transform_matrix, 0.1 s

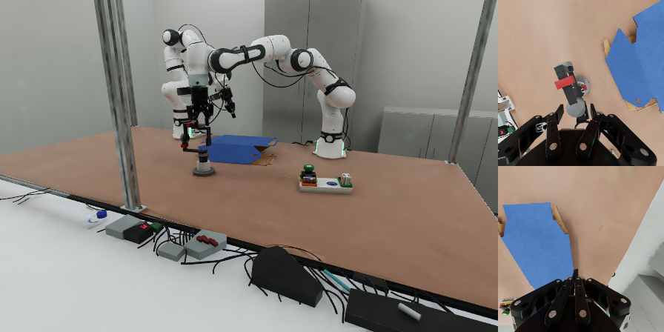R 45 -82 199, -5 34 -94, -99 -17 -1, 0. L 560 29 236, 0 2 -100, -96 27 0, 62. Camera 1665 804 487, -85 -41 -32, -43 90 0
right matrix: 0.159 -0.986 -0.048 0.045 -0.925 -0.166 0.342 -0.082 -0.345 -0.010 -0.939 0.199; gripper: 0.000
left matrix: -0.271 -0.962 0.002 0.560 -0.962 0.271 0.019 0.029 -0.019 0.004 -1.000 0.236; gripper: 0.062

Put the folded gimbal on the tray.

left matrix: -0.276 -0.961 0.006 0.563 -0.961 0.276 0.021 0.025 -0.022 0.000 -1.000 0.229
